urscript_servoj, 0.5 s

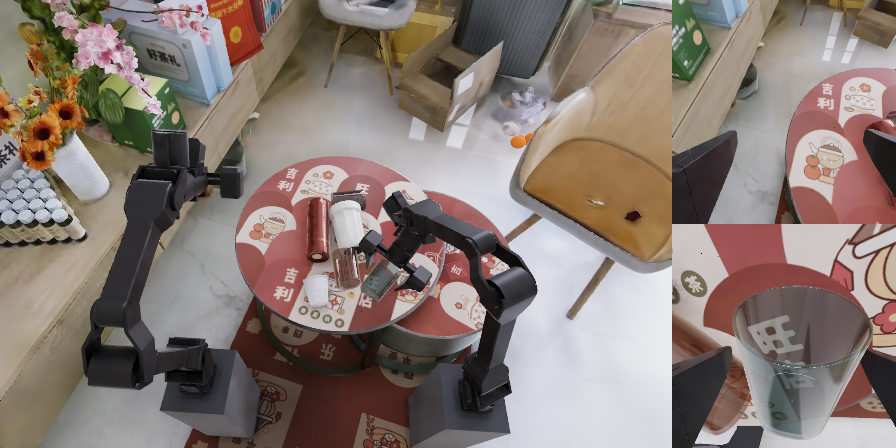R joints 27 108 72 -55 -20 60, 267 -104 39, -17 29 -94, -56 -82 -16, 86. L joints 0 71 75 -44 1 0, 358 306 287, 77 -2 -63, -2 -100 1, 86. Camera -198 15 938, 57 1 -82, 6 -100 3
servoj([0.4765, 1.8890, 1.2620, -0.9615, -0.3451, 1.0494]) # right
rq_move(0) # right
servoj([-0.0034, 1.2364, 1.3147, -0.7661, 0.0208, -0.0007]) # left
rq_move(0) # left

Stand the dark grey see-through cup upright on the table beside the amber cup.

servoj([0.4695, 1.9048, 1.2575, -0.9444, -0.3605, 1.0351]) # right
rq_move(5) # right
